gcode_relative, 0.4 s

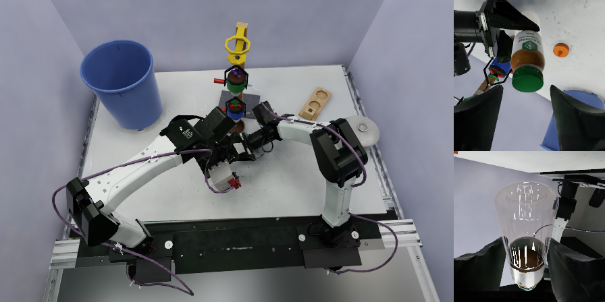R 275 18 123, -23 86 -46, -93 -34 -16, 51. L 245 43 229, 27 -32 -91, -33 85 -40, 62. Camera -158 35 957, 47 -2 -88, -5 -100 0

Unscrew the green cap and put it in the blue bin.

T1 G91 G1 X0.0 Y0.0 Z0.0 A0.0 B0.0 C0.0 S10.3
T2 G91 G1 X-0.3 Y0.0 Z0.9 A0.0 B0.0 C0.0 S62.5
